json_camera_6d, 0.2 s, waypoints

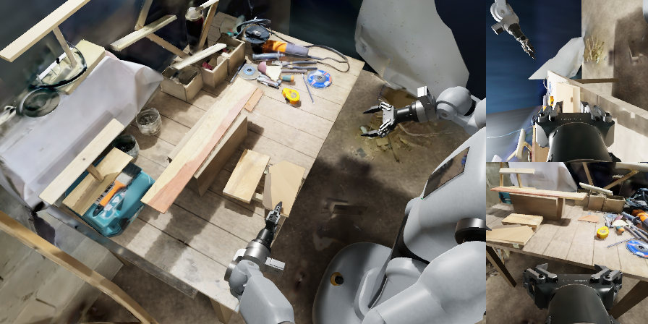R 429 -138 1285, -79 15 60, 24 -82 52, 102. L 124 154 1196, 40 -57 72, -12 74 66, 38. Camera 1130, -1 -54 -84
{"right": {"position": [0.429, -0.138, 1.285], "rotation": [-0.566, -0.552, -0.612, 0.240, -0.821, 0.518], "gripper": 0.102}, "left": {"position": [0.124, 0.154, 1.196], "rotation": [0.909, 0.347, -0.230, -0.116, 0.742, 0.660], "gripper": 0.038}}

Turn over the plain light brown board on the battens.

{"right": {"position": [0.429, -0.138, 1.285], "rotation": [-0.566, -0.552, -0.612, 0.240, -0.821, 0.518], "gripper": 0.102}, "left": {"position": [0.123, 0.158, 1.197], "rotation": [0.909, 0.346, -0.231, -0.117, 0.746, 0.656], "gripper": 0.038}}
